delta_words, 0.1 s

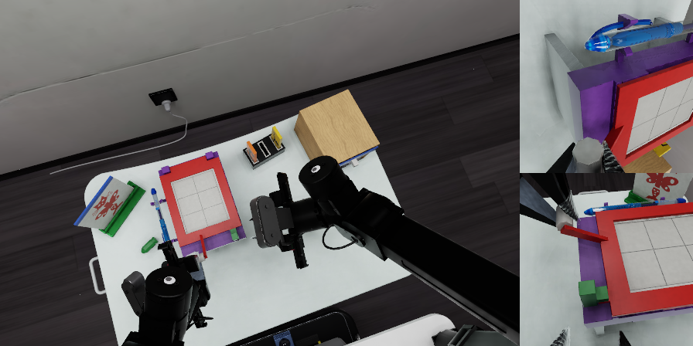R 3 643 44, -80 58 -16, -20 0 98, 30. L -114 656 -16, 8 84 54, -29 -50 82, 17. Camera 807, 1 97 23, 100 -1 0

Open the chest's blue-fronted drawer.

R right 56 down 8 away 27 tipnear 1 cw 16 tipright 5 close 1 L left 1 down 8 near 6 tipnear 2 close 13
